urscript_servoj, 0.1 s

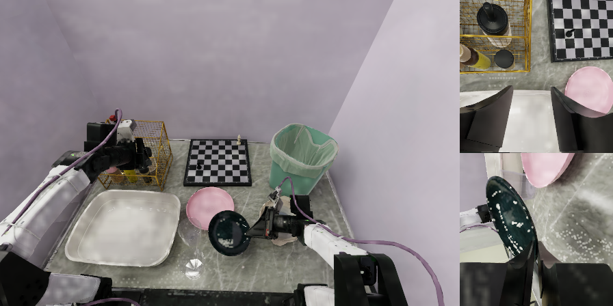R joints 2 74 27 -8 -60 24, 210 -143 96, 25 87 -42, 14 -46 -87, 4. L joints -6 79 76 -35 3 -9, 386 255 249, 77 -13 -62, -5 -99 16, 52. Camera -99 -64 803, 70 0 -71, 3 -100 2
servoj([0.0360, 1.2985, 0.4700, -0.1368, -1.0422, 0.4220]) # right
rq_move(244) # right
servoj([-0.1013, 1.3875, 1.3294, -0.6171, 0.0516, -0.1507]) # left
rq_move(99) # left

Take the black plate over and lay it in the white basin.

servoj([0.0195, 1.2662, 0.5690, -0.0863, -1.0597, 0.5388]) # right
rq_move(255) # right
servoj([-0.1057, 1.3518, 1.2754, -0.6503, 0.1358, -0.2636]) # left
rq_move(100) # left
